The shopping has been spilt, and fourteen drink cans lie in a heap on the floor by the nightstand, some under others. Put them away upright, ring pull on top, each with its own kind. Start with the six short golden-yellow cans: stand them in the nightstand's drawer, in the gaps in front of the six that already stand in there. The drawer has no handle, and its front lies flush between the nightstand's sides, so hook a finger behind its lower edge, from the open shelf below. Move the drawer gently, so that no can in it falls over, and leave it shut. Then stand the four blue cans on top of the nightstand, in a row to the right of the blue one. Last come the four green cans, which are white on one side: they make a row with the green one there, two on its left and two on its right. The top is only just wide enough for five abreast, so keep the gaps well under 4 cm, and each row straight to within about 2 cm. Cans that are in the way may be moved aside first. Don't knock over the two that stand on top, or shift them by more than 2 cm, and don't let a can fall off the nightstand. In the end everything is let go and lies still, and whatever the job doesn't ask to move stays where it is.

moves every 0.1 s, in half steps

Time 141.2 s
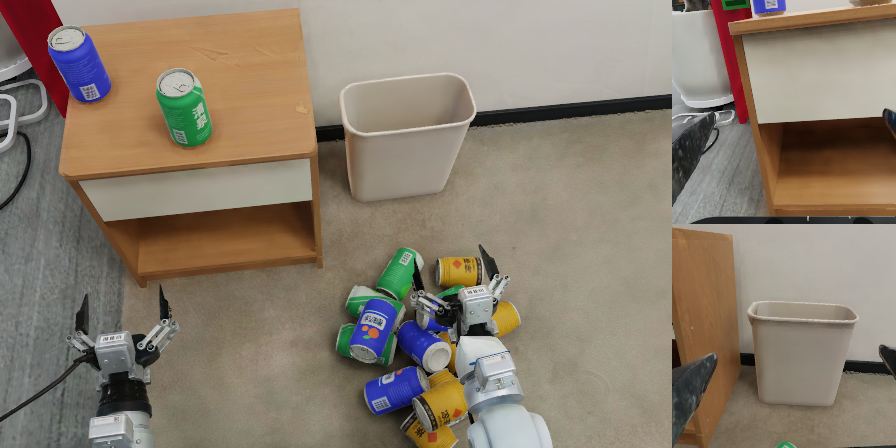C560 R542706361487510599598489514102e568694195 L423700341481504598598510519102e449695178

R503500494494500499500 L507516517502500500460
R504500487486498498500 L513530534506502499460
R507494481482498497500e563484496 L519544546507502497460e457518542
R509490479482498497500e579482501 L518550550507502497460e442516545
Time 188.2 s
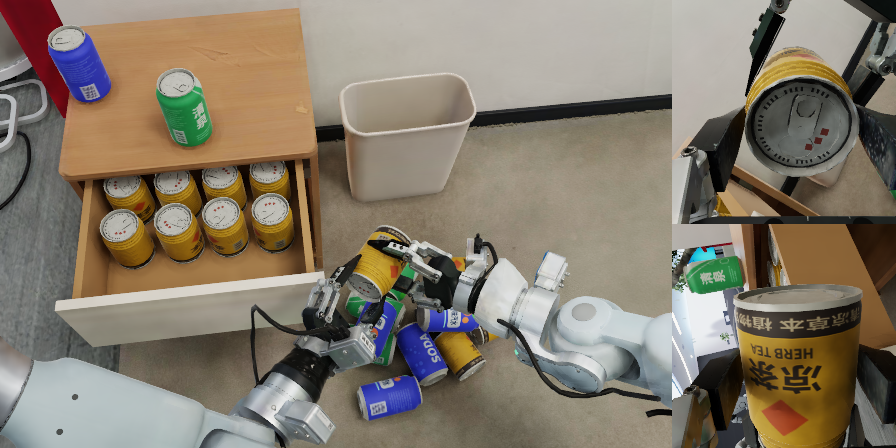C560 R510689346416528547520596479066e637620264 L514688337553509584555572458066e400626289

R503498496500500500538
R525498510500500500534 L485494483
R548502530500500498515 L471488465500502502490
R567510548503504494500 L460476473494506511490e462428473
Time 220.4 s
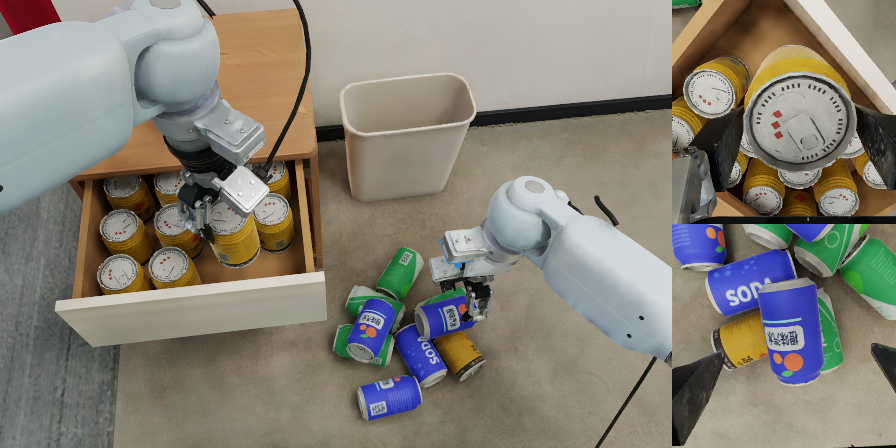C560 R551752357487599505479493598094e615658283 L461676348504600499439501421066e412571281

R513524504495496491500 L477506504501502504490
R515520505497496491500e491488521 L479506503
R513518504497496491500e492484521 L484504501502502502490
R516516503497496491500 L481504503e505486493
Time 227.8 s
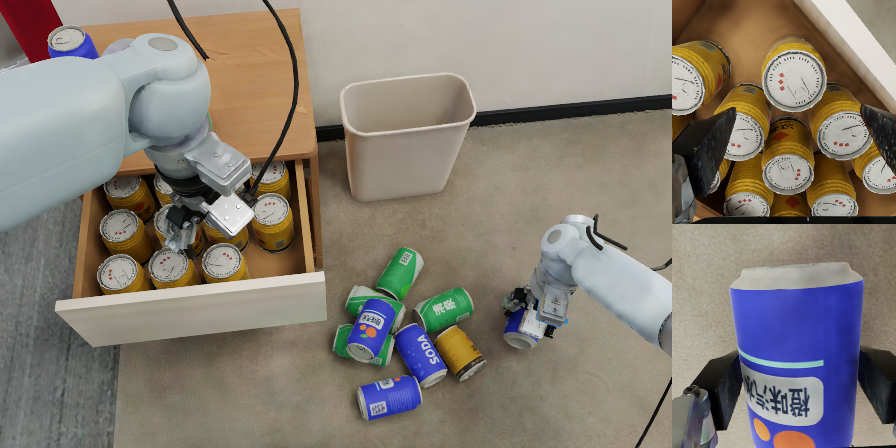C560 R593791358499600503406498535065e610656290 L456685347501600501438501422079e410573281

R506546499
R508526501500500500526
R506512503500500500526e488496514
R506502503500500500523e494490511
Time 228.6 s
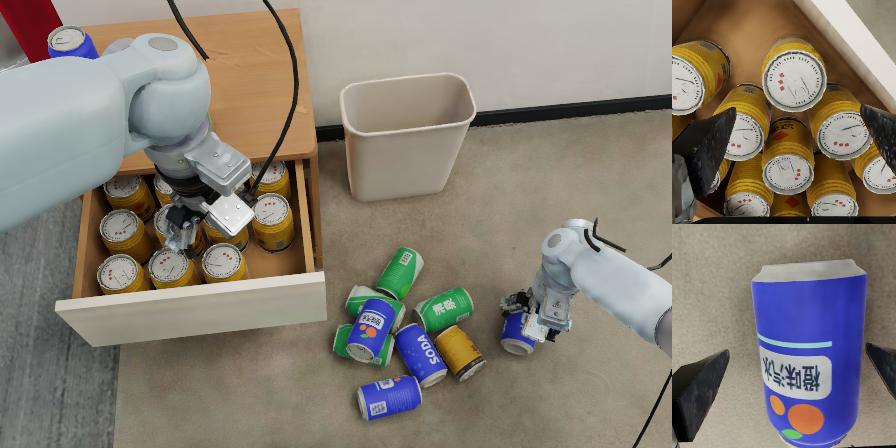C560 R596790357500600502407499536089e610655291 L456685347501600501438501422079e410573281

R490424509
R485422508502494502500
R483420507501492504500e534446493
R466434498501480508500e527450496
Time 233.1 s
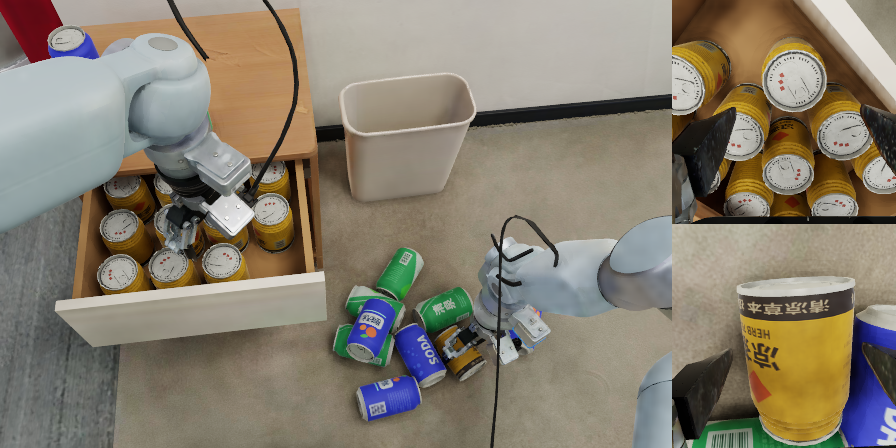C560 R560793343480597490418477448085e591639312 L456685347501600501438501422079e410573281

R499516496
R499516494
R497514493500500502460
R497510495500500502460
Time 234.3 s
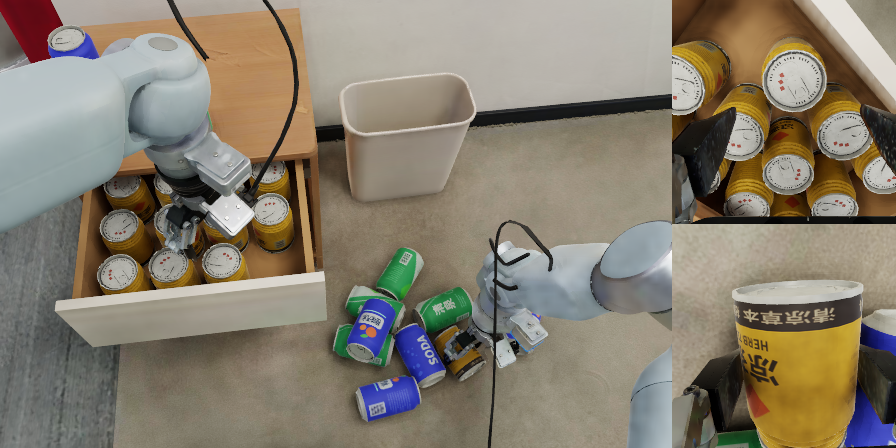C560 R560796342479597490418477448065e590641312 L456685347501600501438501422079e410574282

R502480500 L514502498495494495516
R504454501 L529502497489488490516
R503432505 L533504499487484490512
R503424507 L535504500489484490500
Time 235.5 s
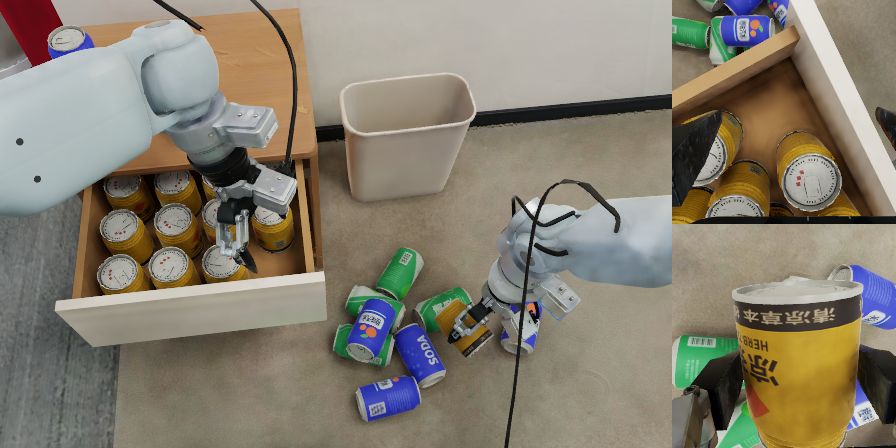C560 R554759342468594490429469436065e603612307 L477686345528595483465494407095e413583289

R460436497507480521490 L533506499489484490500
R458436497506478523490 L533506497488482488500
R460436497507480521490 L537504496488482488500
R458436499507480521490 L535504498490484488500
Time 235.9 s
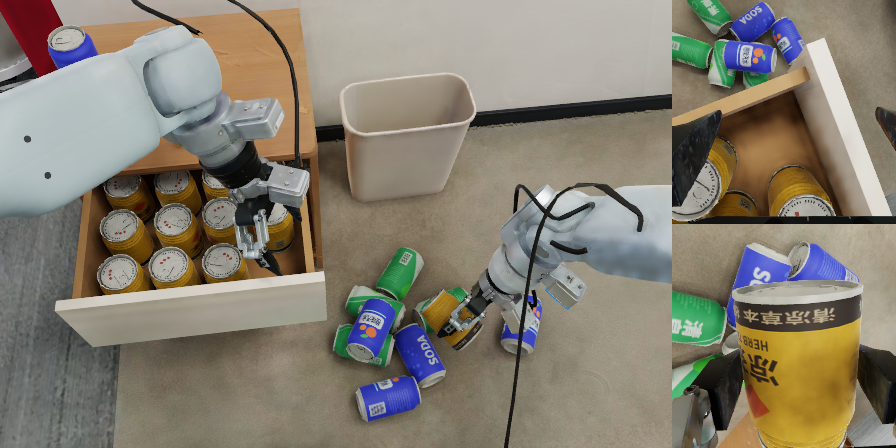C560 R546747341456589488445462425065e607606304 L485687344537590479475488404095e413587291

R458436499506478523490 L535504500490484488500
R460438499506478523490 L533504499488482488500
R460438499509480522490 L533504499488482488500
R458436499509480522490 L533504499488482488500
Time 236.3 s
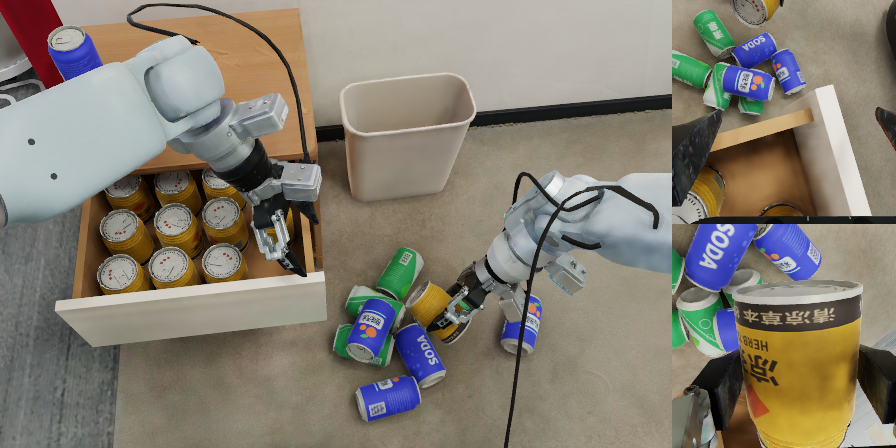C560 R538735339444582484464459416065e609603302 L492687344548585477485482403095e412592292

R454434498506480523490 L535504498488482488500
R455434501506480523490 L533504497490484488500
R457434503509478522490 L533504497490484486500
R461434506509478522490 L533504495488482486500
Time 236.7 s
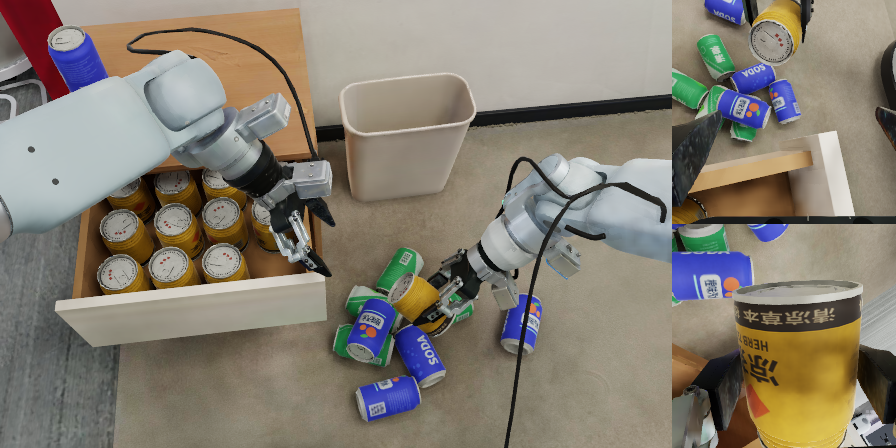C560 R529722338435573477484458411065e610601301 L500687344558578478495476403095e411596293

R463440506507482521490 L531506495488484488500
R469450505507484517490 L527504496489488490500
R473460504506486513490 L521502497493490493500
R483474505503492509490 L510502500496494497500
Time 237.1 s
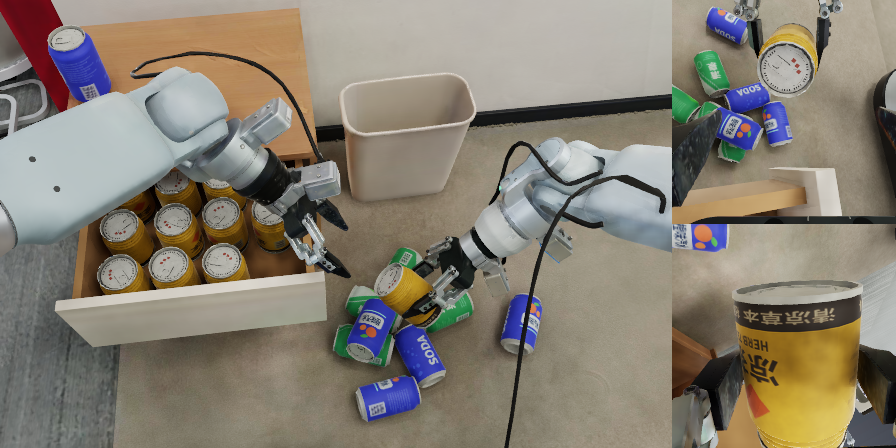C560 R523714337430566472498460408065e609600301 L505687343564573478501470404095e410600293

R487478506503494507490 L509502497496496497500
R487480504503494507490 L511500498495494495500
R486478502503494507490 L511502498495494495500
R489480504503496507490e505506497 L507502497496496497500
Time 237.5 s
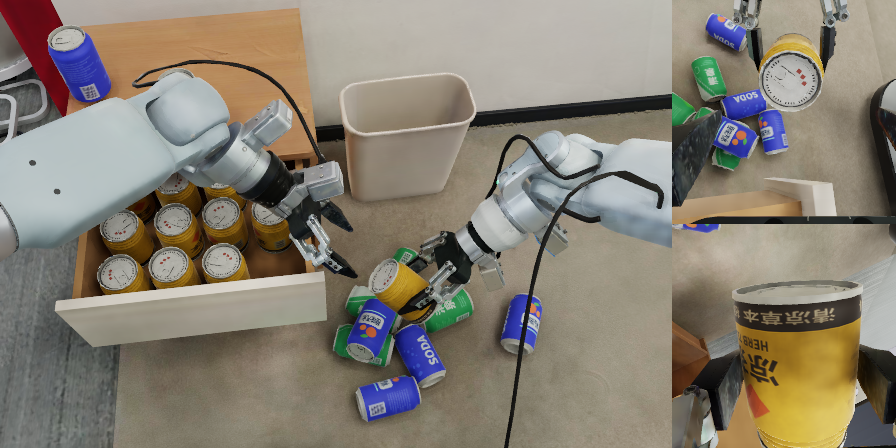C560 R521710337429564471504461408065e609600301 L507687343567571478503468405095e409601293

R489482504503496507490e507508497 L506502499496496497500
R489484502501496506490 L506500499496496497500
R492486501501494504490 L504502499496496497500
R491486503503496505490 L504502499498496498500
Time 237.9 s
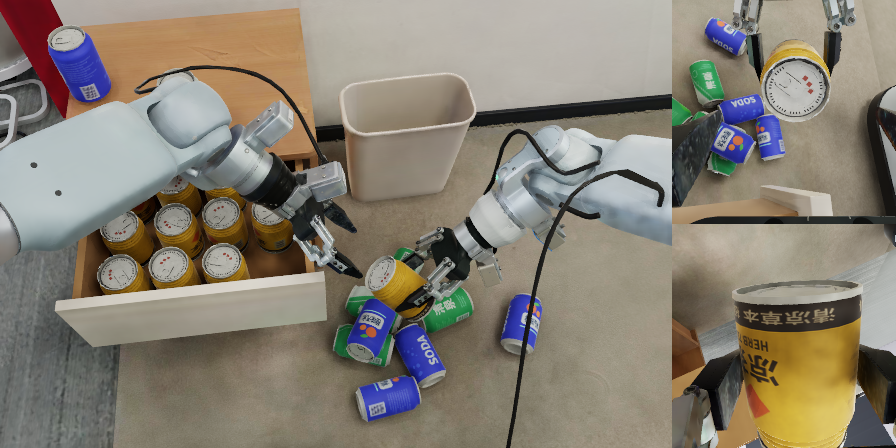C560 R519707337428562469508462408065e610601301 L509687343569570479505466406095e409602293

R493490503
R495494503
R497496504
R497496504
R497496504
R497496504
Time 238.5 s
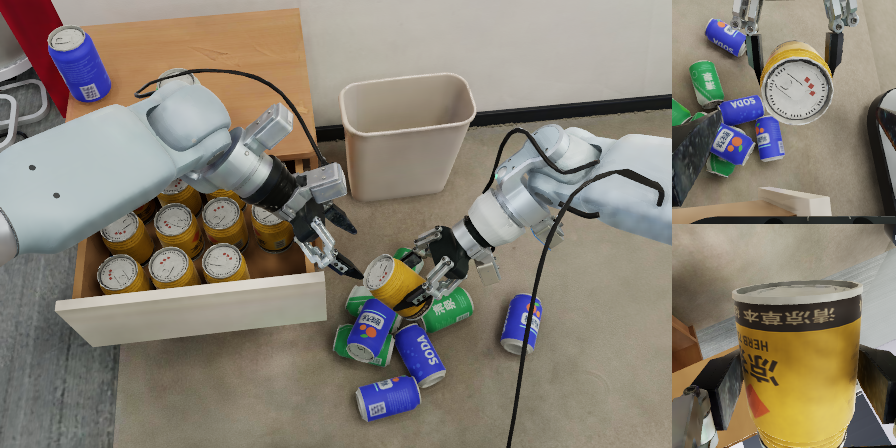C560 R519707337427561469509463407065e610601301 L509688343569569479505466406095e408603293

hold
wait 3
L515518494
L531534487
L542544479
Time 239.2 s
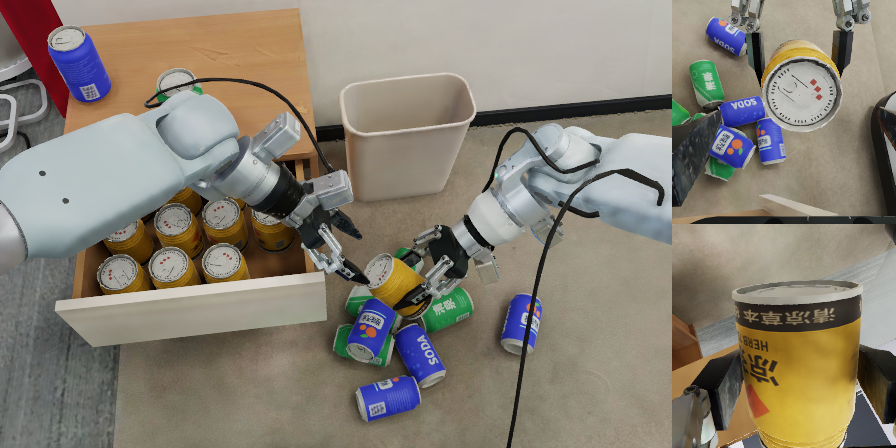C560 R519707338427561469509463407065e610601301 L512692342569570480507466406095e409605294

L544540479
L535532485498500498488
L528524488498500498488
L519516493500502500460
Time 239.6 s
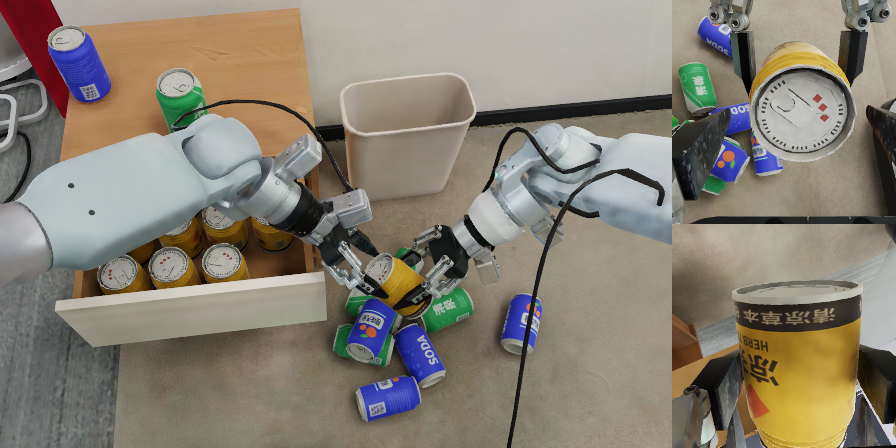C560 R519706338427561469509463407065e610601301 L518698339569569479506465407081e412609296

L515508494500502500460
L506502501502500500460
L504500501500500500460
L502500500500500500460
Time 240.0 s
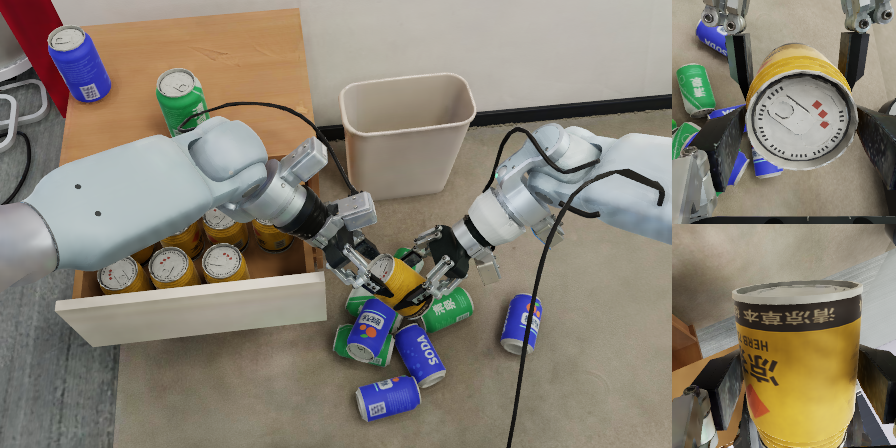C560 R519707338427561469509463407065e610601301 L519699339569569479506465406066e413609296

L502500500500500500460
R502498500498500500538
R504496501498500500538
R527488507500498500534 L487482504
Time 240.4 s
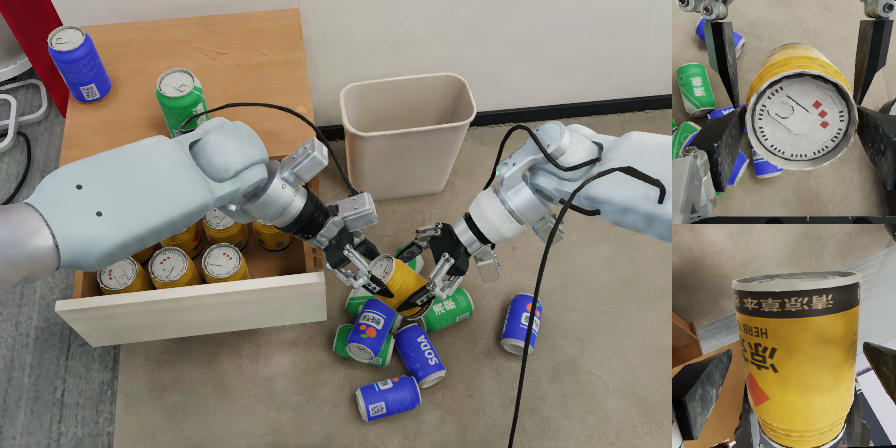C560 R519705338427560469509463408092e610601300 L519699339569569479506465407066e413608296

R549482510500498500515 L470464509502502500490
R562488518505496497495 L459448516507510505490
R564498519507490493493 L461442514512516512490
R534526516513478492494 L467436515516520515490
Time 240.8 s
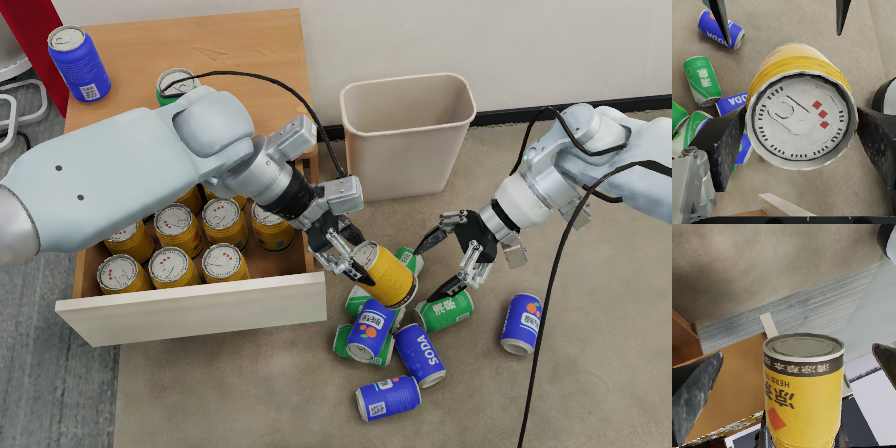C560 R529703342429563467514467407095e611600300 L512690340563574477500470405066e412601295

R508552515518470489500 L469434513518522515490e513444494
R489566506518466487500 L467436515518522515490e513448492
R490566511518466487500 L471434514516522515490
R490566509518466489500 L471432514516522515490
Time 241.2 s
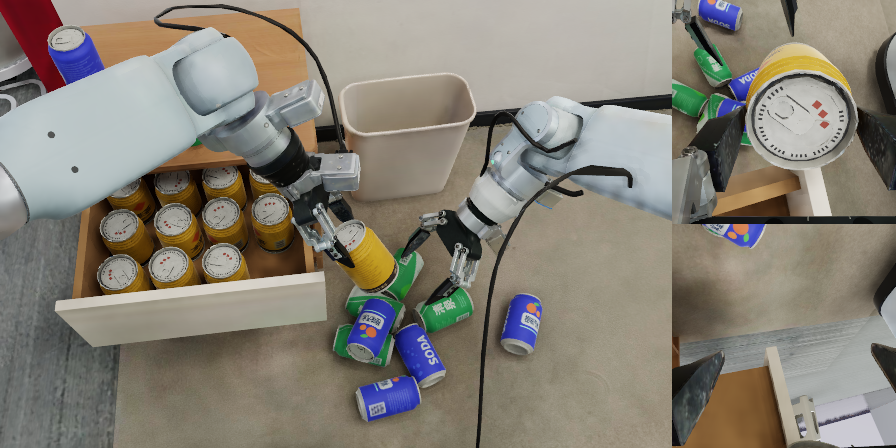C560 R527714344443572462534479408094e600601307 L505679342551583476488480403066e416590293

R490568511520466489500 L469436515517522517490
R490568509520468487500 L465436515517522517490
R489566506518468487500 L467436513517522517490
R491566505518466487500e453524527 L463444516517522517490
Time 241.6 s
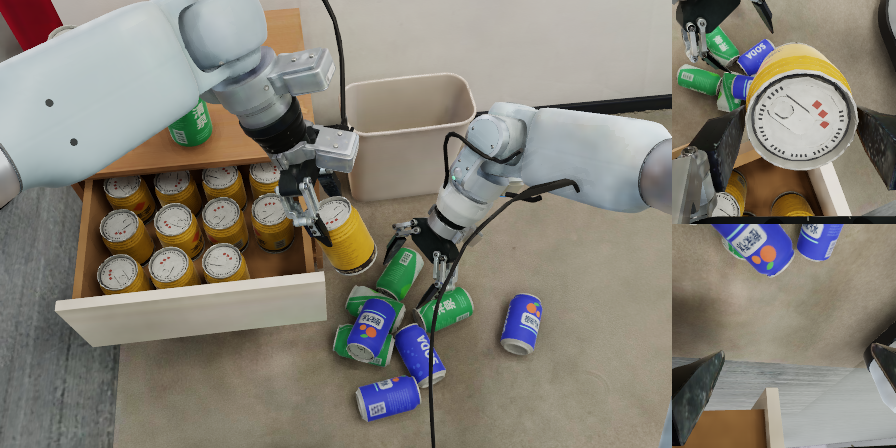C560 R524726347458582462554489416094e590604314 L498667344536591479474488404066e420580291

R495568507518466487500e456526523 L459454518519524519490
R489564508518466491500 L455474517519526519490
R487564508518466489500 L455488515519526519490
R491564507520466487500 L451514512517526519490
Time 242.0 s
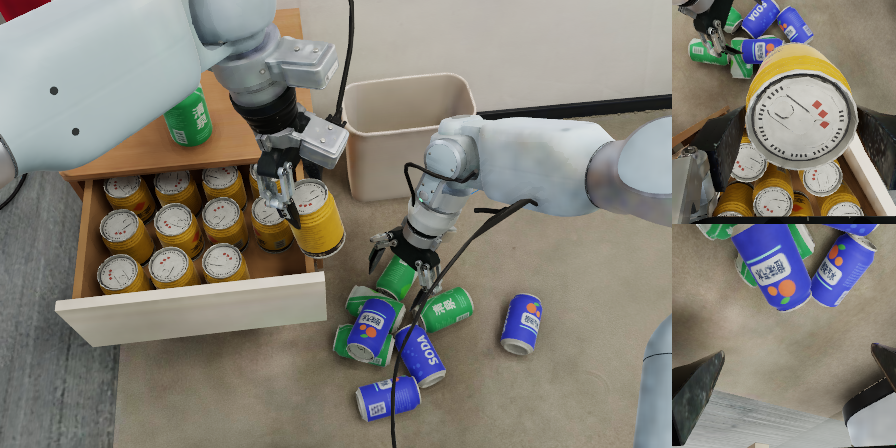C560 R522738351473590467572496430094e580608318 L489664347521597487458496409066e423573288

R493566505520466487500 L454528511517526519490
R494560501516468488500 L458538511515522517490
R494554499512474490500e466526511 L466534507512518514490
R500544502511478492500e474522508 L471530505508514511490
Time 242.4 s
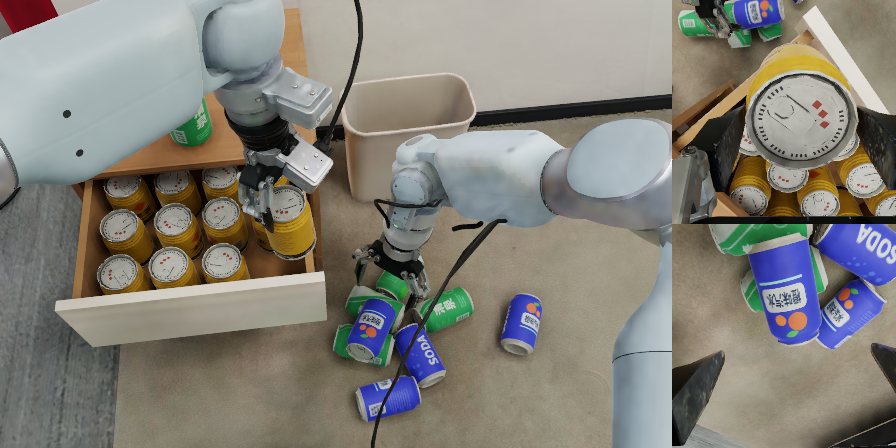C560 R519748353485595474584498446094e572610321 L481671350508599494446500416066e424572288

R500528500507488495500 L483516503505508507490
R500522498505490495500 L487512504505506505490
R506526499505490495500 L487512506505508505490
R505526497505488495500 L485512504505508505490
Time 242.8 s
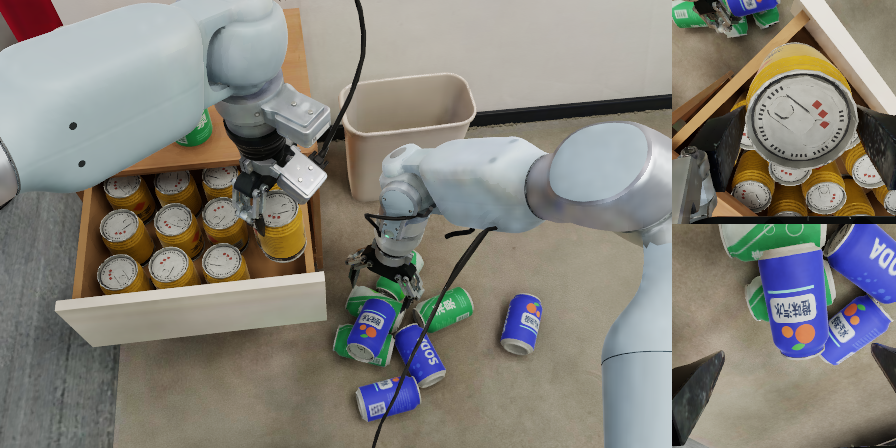C560 R518752354488597477588499452094e568612321 L478675350504600497442500419066e424572287

R506524499505490495500e473500504 L485510504505506505490
R504520499505492495500e471498503 L488510502503506505490
R508518501503492494500 L487508506503504505490
R508516503505490495500 L487508506503504505490
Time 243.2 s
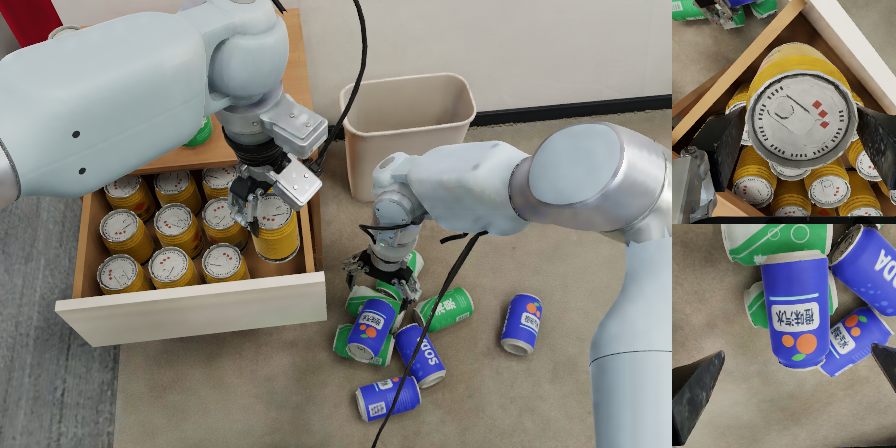C560 R517754354491597480590499457094e564612322 L476677351502600499439500421066e424571287

R506516501505492497500 L489508504503504505490
R507514495 L494504501
R509510493e488500502 Le490506500
R509508493e488498502 Le490506500
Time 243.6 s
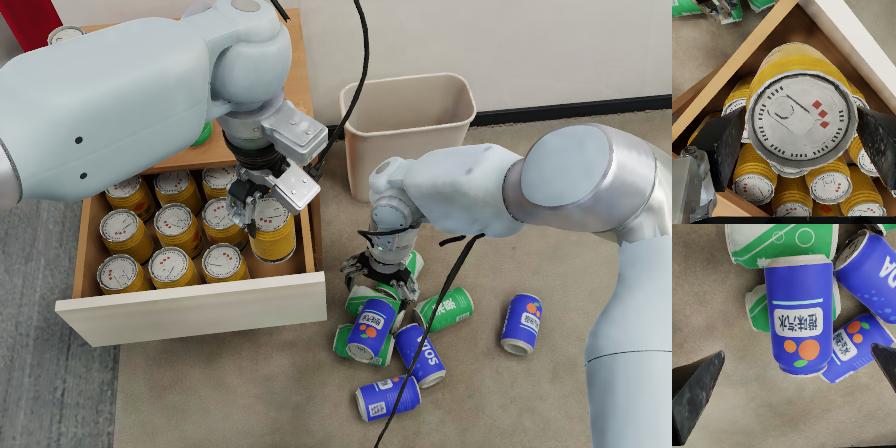C560 R517756354492598481591499459094e563612322 L475678351500600500438500422066e424572288

R509504497
R509504497
R507504497 L496498501
R505502497 L496498501
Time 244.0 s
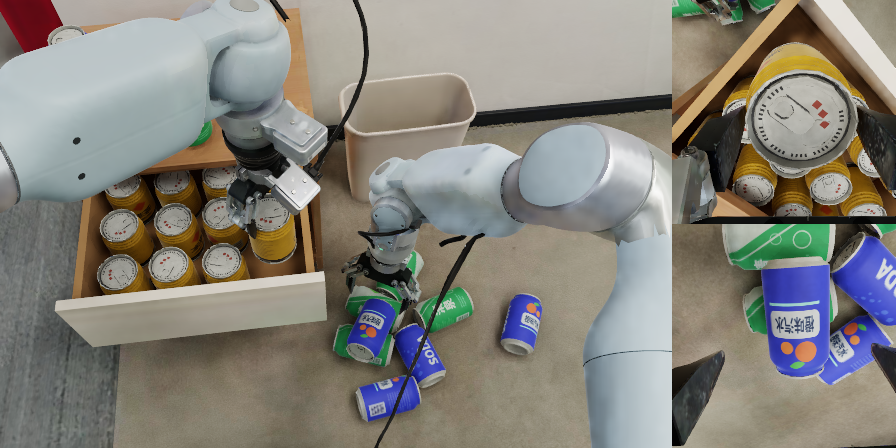C560 R518756354493598481591499459094e562612322 L475678351500600500438500422066e423572288

R502502498
hold
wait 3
L505526497
L508550491
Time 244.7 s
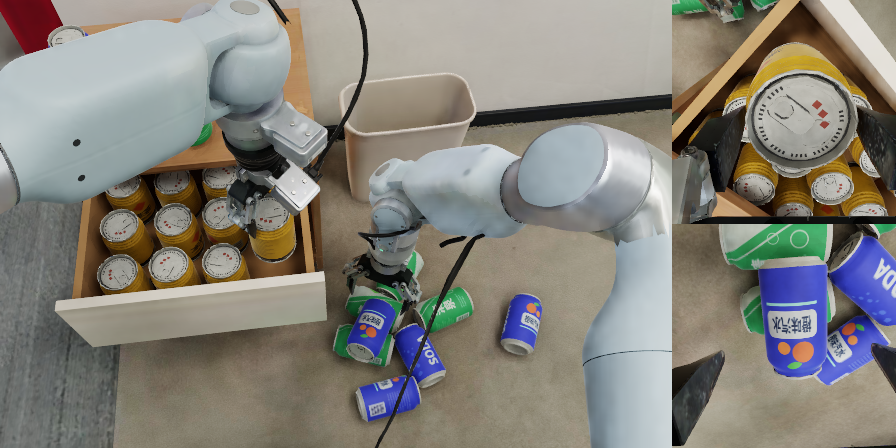C560 R518756354493598481591498459094e562612322 L475680351500600501438501422066e423573288

L506570489
L503572492
L503572496e491546521
L503570496e486552522
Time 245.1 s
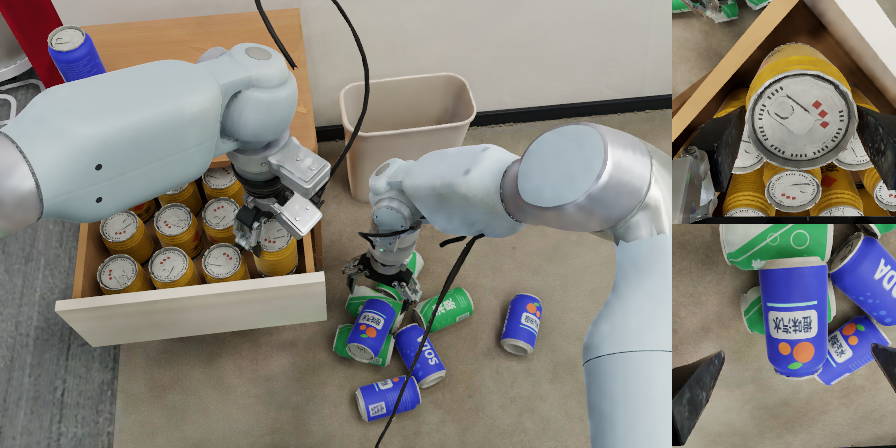C560 R518756354493598481591498459094e562612322 L475693351499600501438500422066e423580292

L507570493
L505566495
L501554496
L500544498e490538511
